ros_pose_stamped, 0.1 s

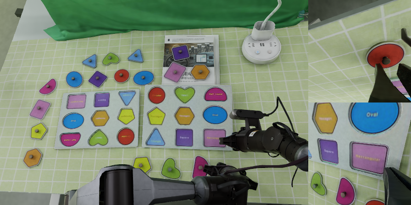R 227 -138 36, 24 38 -89, 10 -92 -37, 1. L 130 -125 32, 32 -10 -94, 31 95 0, 29. Camera 1 -5 837, 41 13 -90, 6 -99 -12
right_pose: {position: {x: 0.2267, y: -0.1382, z: 0.0361}, orientation: {x: -0.972, y: -0.027, z: -0.128, w: 0.193}}
right_gripper: {position: 0.0012}
left_pose: {position: {x: 0.1300, y: -0.1252, z: 0.0323}, orientation: {x: 0.154, y: 0.973, z: -0.025, w: 0.170}}
left_gripper: {position: 0.0287}

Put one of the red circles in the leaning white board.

right_pose: {position: {x: 0.2267, y: -0.1386, z: 0.0299}, orientation: {x: -0.972, y: -0.022, z: -0.128, w: 0.194}}
right_gripper: {position: 0.0006}
left_pose: {position: {x: 0.1275, y: -0.1220, z: 0.0129}, orientation: {x: 0.153, y: 0.973, z: -0.026, w: 0.169}}
left_gripper: {position: 0.0216}
